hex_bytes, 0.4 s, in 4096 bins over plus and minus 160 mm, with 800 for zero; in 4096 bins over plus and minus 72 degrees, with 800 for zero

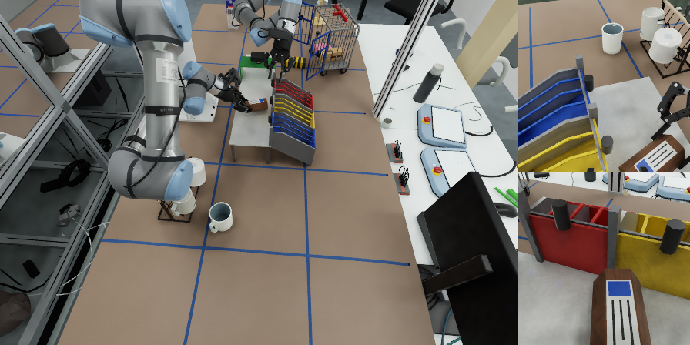R -51 824 944, 68 71 18, 25 0 -97, 54. L 67 700 979, -22 77 -60, -94 0 34, 44. Camera 1007, 0 82 57, 100 0 0

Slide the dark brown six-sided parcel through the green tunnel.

767BB67BC7458048B5D6FA3570EAD48008008007BA
